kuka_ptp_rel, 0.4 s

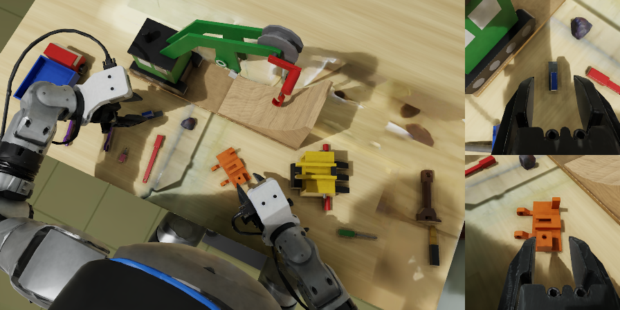R joints -4 -36 51 -24 23 22 2, 203 8 41, 49 72 -49, 83 -55 1, 32. L joints 9 59 11 1 -17 22 -63, 241 254 54, 47 -51 -72, -74 -68 0, 38. Camera 107 -5 712, 19 9 -98, 43 -90 0

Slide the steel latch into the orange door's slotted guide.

R: PTP_REL {A1 -0.13, A2 -0.06, A3 -0.08, A4 -0.15, A5 0.21, A6 0.15, A7 0.05}
R: GRIP(33.0)
L: GRIP(38.2)
